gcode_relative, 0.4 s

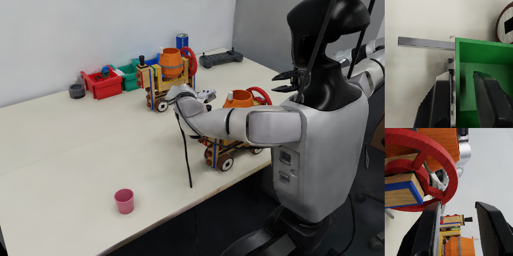R 203 -104 210, 33 94 -6, 19 0 98, 26. L 314 23 48, -26 -64 -72, -94 0 35, 16. Camera -325 574 625, 67 -49 -57, -59 -81 0

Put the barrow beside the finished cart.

T1 G91 G1 X0.0 Y0.0 Z0.0 A0.0 B0.0 C0.0 S26.2
T2 G91 G1 X2.1 Y1.6 Z0.1 A0.2 B-0.3 C0.3 S16.6
